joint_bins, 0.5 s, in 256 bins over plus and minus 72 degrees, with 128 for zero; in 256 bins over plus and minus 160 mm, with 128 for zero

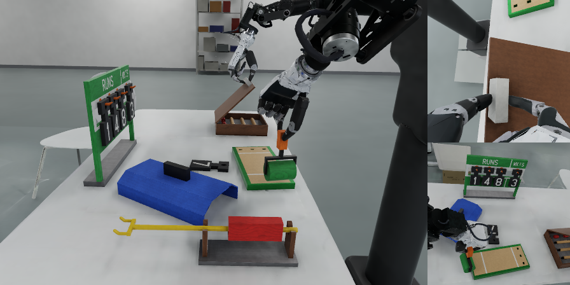R joints 75 -50 4 53 -70 54 12, 427 -310 179, -43 40 -81, 90 16 -40, 14, tips -1 109 196, -2 157 203, -11 117 143, -31 122 144, -48 130 145. L joints -110 40 48 -105 105 11 -6, 345 152 140, -2 7 -100, 28 -96 -7, 18, tips 26 107 197, 28 157 205, 31 119 145, 49 121 142, 66 128 140. Camera 427 808 370, 10 -93 -36, -99 -11 1

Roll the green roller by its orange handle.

128 128 128 128 128 128 128 18 128 128 128 128 128 128 128 128 128 128 128 128 128 128 128 134 146 134 128 144 135 123 0 128 128 128 128 128 128 128 128 128 128 128 128 128 128 128
